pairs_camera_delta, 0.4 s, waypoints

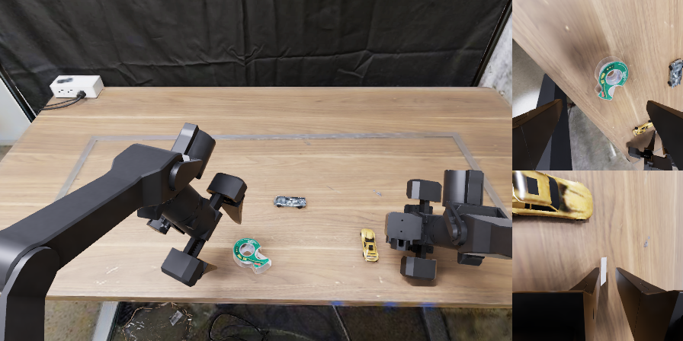R 310 120 712, -13 10 99, 13 -98 12, 17. L -56 129 597, 36 55 76, 44 -81 38, 86. Camera 621, -1 -70 -72

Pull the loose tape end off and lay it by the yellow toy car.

R: grip=-4
